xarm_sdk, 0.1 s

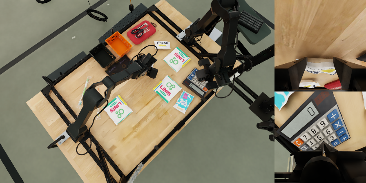R -254 -318 38, 0 -1 -100, 87 -49 1, 0. L 53 -88 19, 24 -43 -87, 89 45 2, 52. Camera -198 199 888, 18 -17 -97, -67 -74 0
right.set_servo_cartesian([-253.6, -317.5, 38.1, 179.5, 0.6, 60.5])
right.set_gripper_position(0)
left.set_servo_cartesian([53.4, -88.1, 18.8, 178.5, 29.6, 115.7])
left.set_gripper_position(556)

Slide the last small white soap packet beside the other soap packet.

right.set_servo_cartesian([-253.5, -317.8, 38.2, 179.5, 0.6, 60.5])
left.set_servo_cartesian([72.1, -116.8, 19.6, 178.7, 31.2, 110.9])
left.set_gripper_position(554)
